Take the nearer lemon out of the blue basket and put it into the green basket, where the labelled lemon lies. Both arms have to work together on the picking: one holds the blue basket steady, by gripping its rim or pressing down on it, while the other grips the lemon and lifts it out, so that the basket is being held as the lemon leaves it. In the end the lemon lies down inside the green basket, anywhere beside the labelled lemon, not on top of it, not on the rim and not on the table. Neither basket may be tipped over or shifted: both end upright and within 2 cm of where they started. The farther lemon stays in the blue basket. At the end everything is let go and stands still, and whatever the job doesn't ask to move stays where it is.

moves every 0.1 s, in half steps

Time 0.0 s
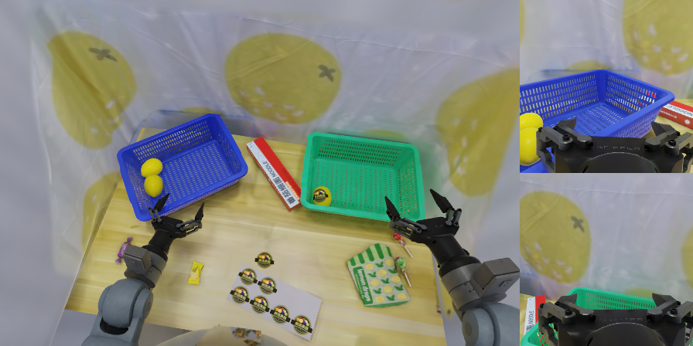C562 R583648320485529595599500516103e578658166 L450687334524528593597500474104e418664174

R483508510498500498500 L501494510494498501470
R467514521496498499500 L501488520488496504470
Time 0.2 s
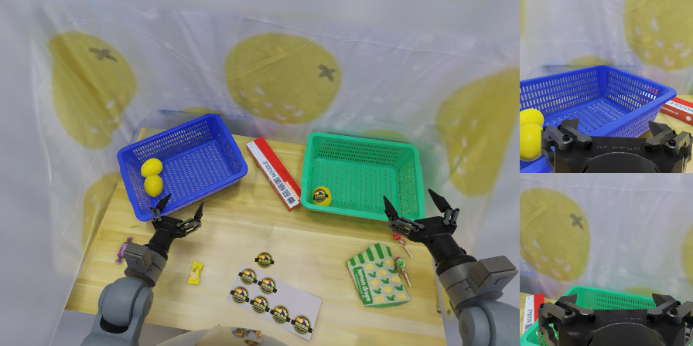C562 R582650321485530594599499516103e579658167 L450688334523532592597500475088e417665176

R444516532496496499500e549482519 L502474530488496504477e461526552
R441520537495496497500e562476525 L501474532487496506493e449526566
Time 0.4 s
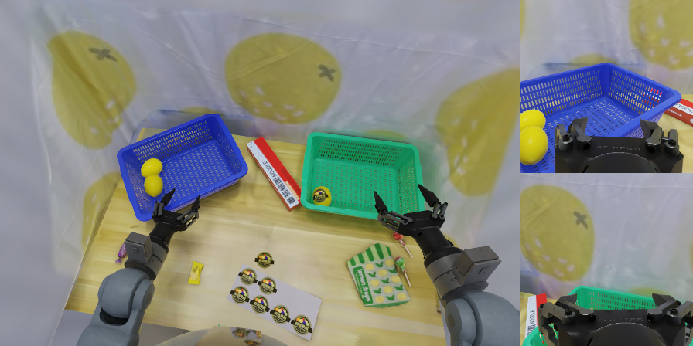C562 R577651325485531594599499516103e584657170 L449687337521538590597500477074e414668181

R436526531492494497500 L502474530487498508500
R438522533493494497500 L502476526487498508500
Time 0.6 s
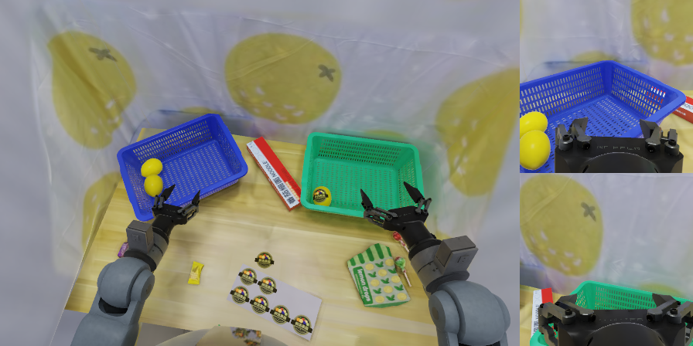C562 R571654328484535592598498518103e588656173 L449685340519544588598502478074e409670188

R437518537495496497500e552494551 L495482521487498508500e359482605
R440520535493496497500e558486552 L495484519487498510500
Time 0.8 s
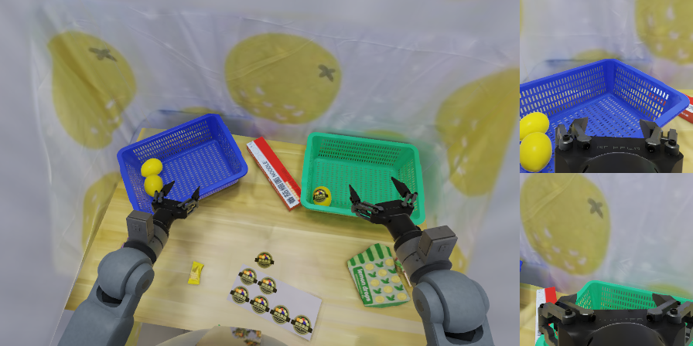C562 R565657332484537592598497518103e593656178 L449684342517548586598502480074e397668198

R438522533493494497500 L488492514486500514500e316424643
R439522537493496497500 L490490512486502514500e373426629
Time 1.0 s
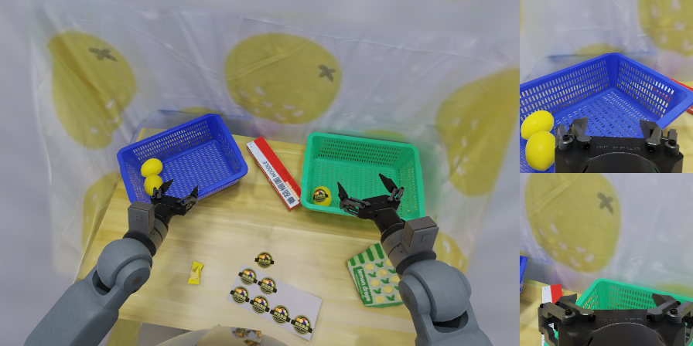C562 R559659335483539590598497520103e596656185 L447684342514554583598505480074e380661211

R443524536493496497500e534502570 L488490512488500514500
R443522536493496497500e545488574 L489492510488500514500
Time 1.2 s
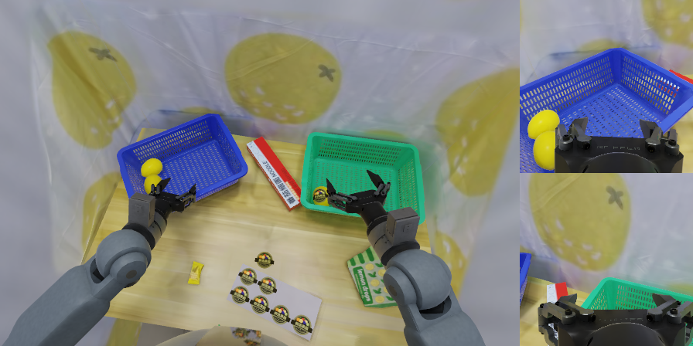C562 R553661338482541589598497521103e600657192 L446684343511559580598509480074e372655222

R443524536493496497500 L487496506488500514500e446438590
R442524534493496497500 L483496506490500514500e455438581
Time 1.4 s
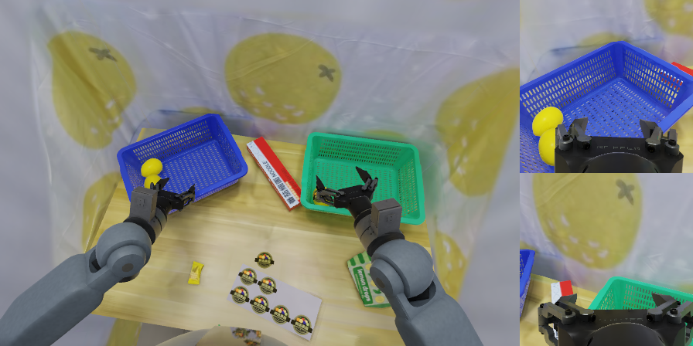C562 R547664342482544588597496522103e603656200 L445684343508564577597512479074e367649230

R445524536493496497500e529488587 L481498507490500514500
R443524538493496497500 L481500507488500514500
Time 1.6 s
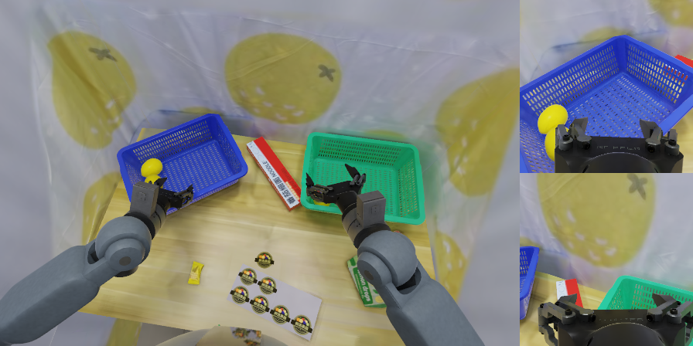C562 R542666345481546587597496523103e605655208 L443684343506568574596515479074e364644236

R447522538495496497500 L481500507488500514500e477442568
R442522534492496497500e513486591 L479498507488500514500e479438568
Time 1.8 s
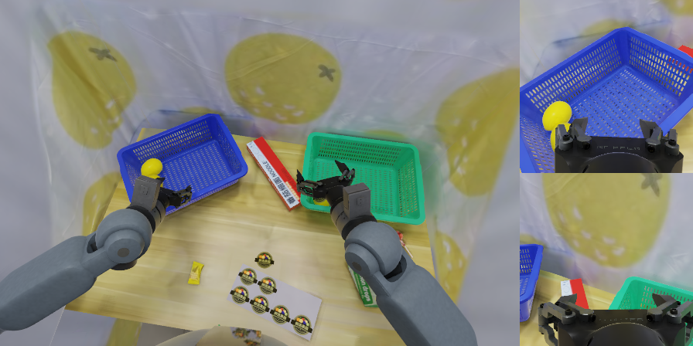C562 R536669349480548585597496525103e606655217 L441685343502572570596519478074e362639243

R440524535490496497500e514476601 L479498507488498514500
R447516536492494497500 L479498507490498514500
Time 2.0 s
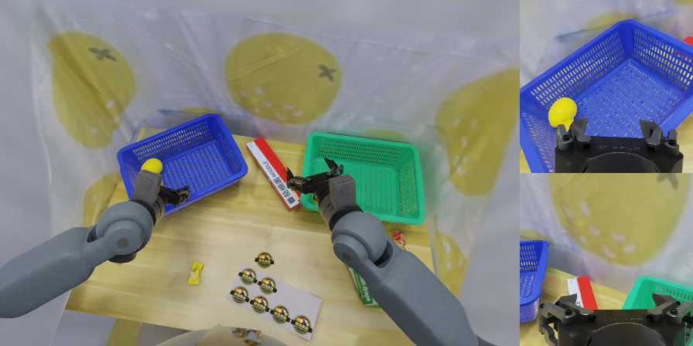C562 R530671352479551583596496527103e607653227 L439685343499575566595522477074e361634249

R442520533488494500500 L481500507488500514500e492444556
R438518533486494500500e498466601 L477500505488500516500e492434558
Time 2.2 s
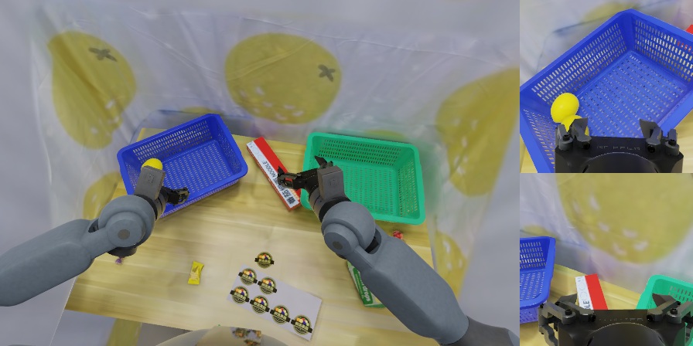C562 R524673354477556580596498529103e606651236 L438686343495578562594525476074e361629254

R442514533488492498500e498460597 L475494512490500516500
R444512530484492500500 L477498507488500514500
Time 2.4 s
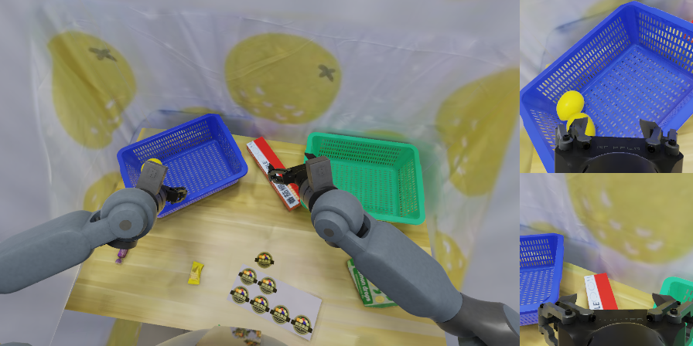C562 R518675357474560576595500532103e606648245 L436686343491581558592529474074e361623259

R437514527480490503500 L475498508488498514500
R439508529482490501500e487446593 L475498508488498514500
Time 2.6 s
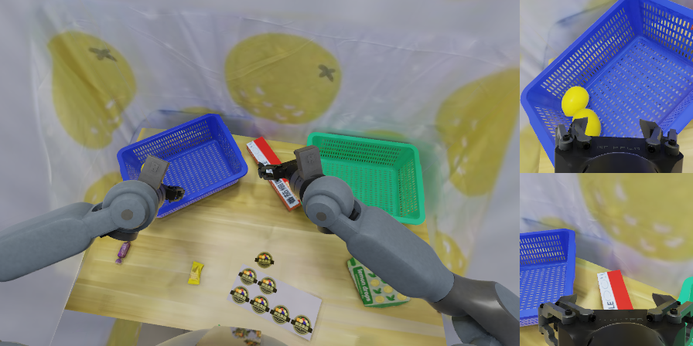C562 R510676359471565570593504535103e604644254 L433687343487583554591532473074e361618264

R443510528482492501500e483438591 L479500507488500514500
R437510529480490501500 L477498509488500516500
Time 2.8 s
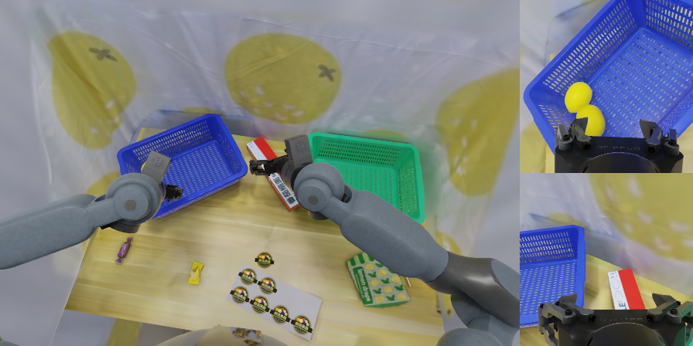C562 R504677361468570564592508538103e602638263 L431687343483585550589534471074e362612268

R441512527480490501500 L477498509488500516500
R441514529482492503500 L477498509488500516500
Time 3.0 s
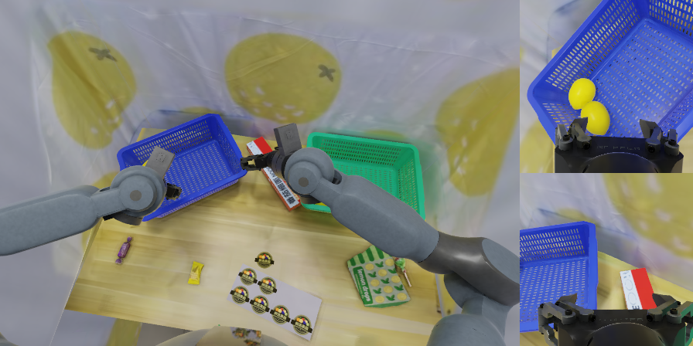C562 R497679363465574557590512541103e599633271 L429688343479587545587538469074e364606273

R444522530482492503500e462444570 L475500510488498516500
R445524528482492503500e461442566 L477500509488498514500
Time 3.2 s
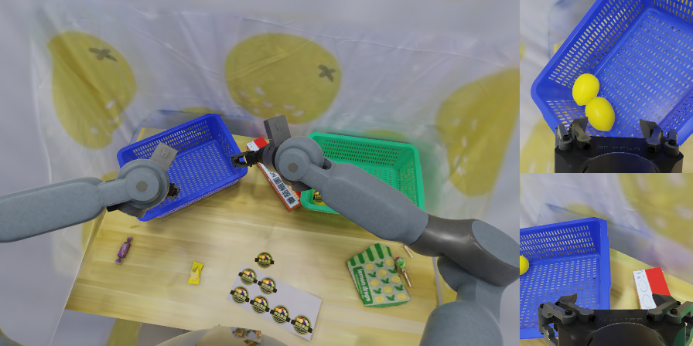C562 R491681365461577551589516543103e595629277 L427688343474588541586540468074e366600277

R460524534488496500500 L479502509490500512500e525434537
R464528531490496499500 L479502509492500511500
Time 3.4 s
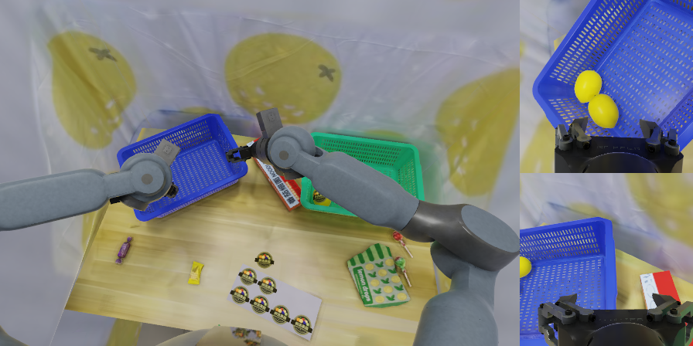C562 R486683368460579547588518544103e591625282 L425689343471588537584542466074e368595280

R478522515492496501500e478466529 L485500508495498507500
R488520518e485464524 L487506508497498505500e517466518
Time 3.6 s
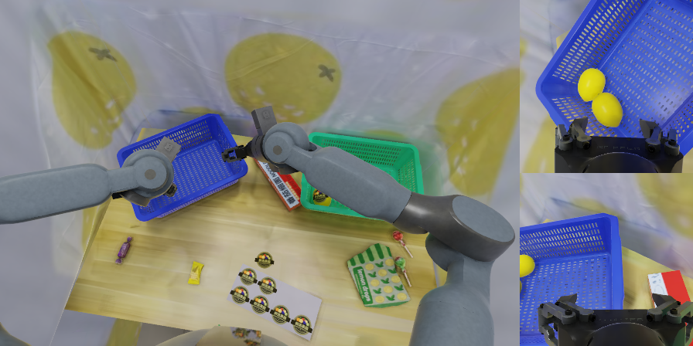C562 R484685369459580545587520545103e589623285 L424689344469588535583543466074e370591282

R491524521 L489514508497500505500e519466518
R486528516 L487512510497500505500
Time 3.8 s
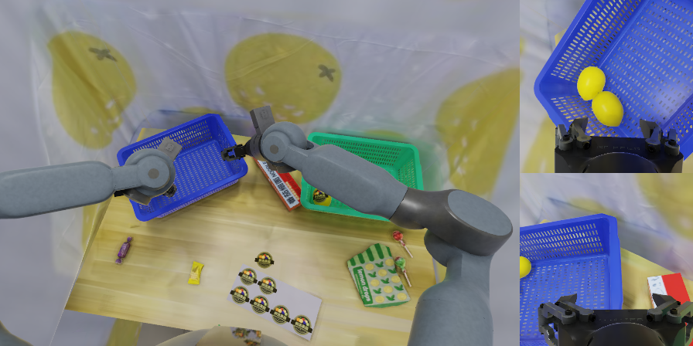C562 R483688371459580545587519545103e587621287 L423691344467588534582544465074e372589284

R488522512e482476519 L489510508497500505500
R491522509498500498500e487464520 L491508505e516472514
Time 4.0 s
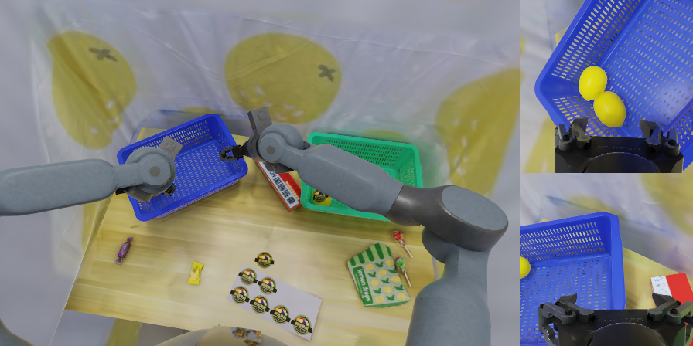C562 R481690372459580544587520545103e586619288 L422692344466588533582545464074e373587285

R495514511 L494508503e520462515
R495510511 L491502507500500502500
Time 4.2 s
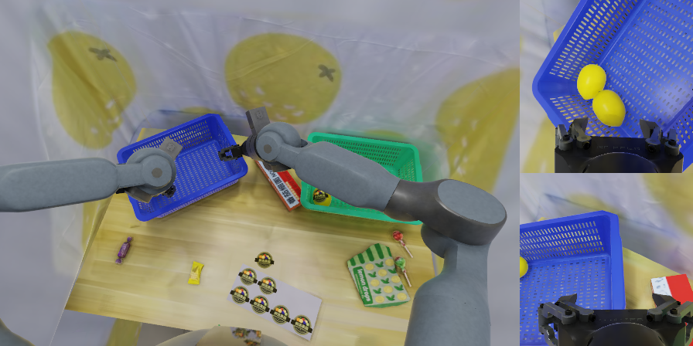C562 R481691373460580544587519545103e584617290 L422693344466588533582545464074e374584286

R495512509e490470514 L493502507498500502500
R493514507e488462516 L495504505e520472513
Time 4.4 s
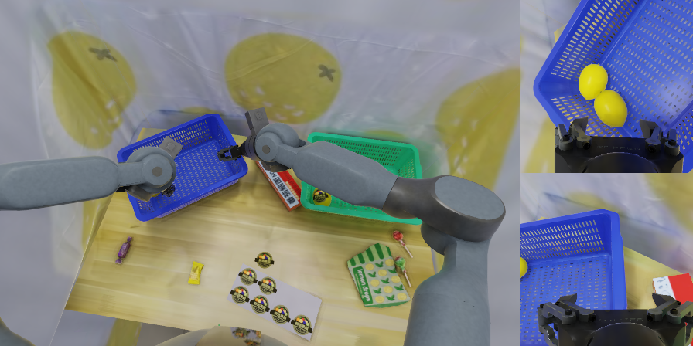C562 R480693374459580544587520545103e583615291 L421693345466588532581545463074e375582287

R497508508 L495506505498500502500e527464516
R499504506 L495500507
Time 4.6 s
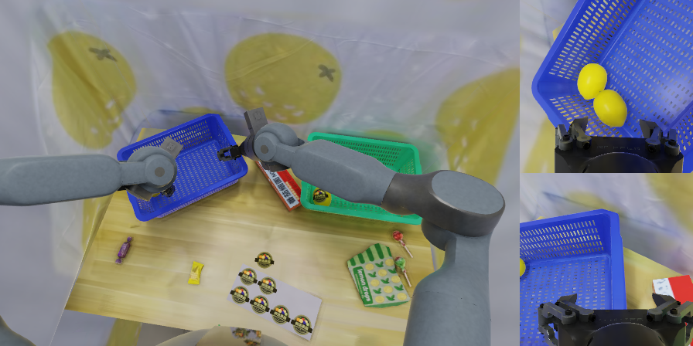C562 R480693374460580544587519545103e582613292 L421694345465588531581545463074e377579288

Re497490505 L497498505
hold
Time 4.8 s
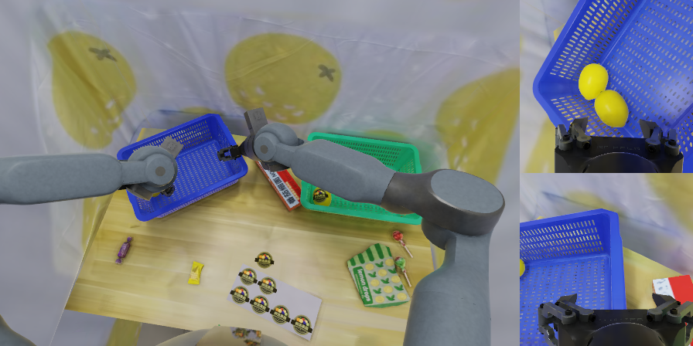C562 R480694374460580544587519545103e582612292 L420694345465588531581546463074e378579288

hold
hold
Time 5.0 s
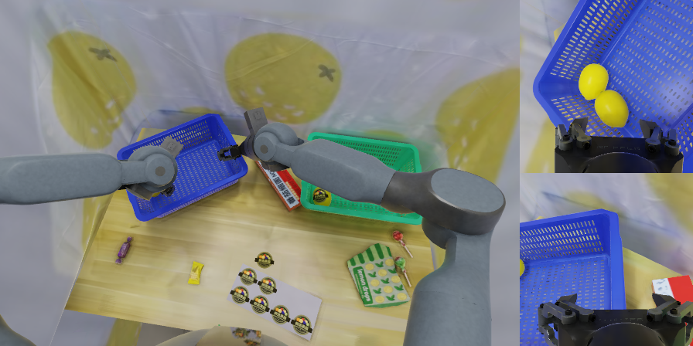C562 R480694375460580544587519545103e582612292 L420694345465588531581546463074e378579288

hold
R500498502498500500460 L489526510504502501500
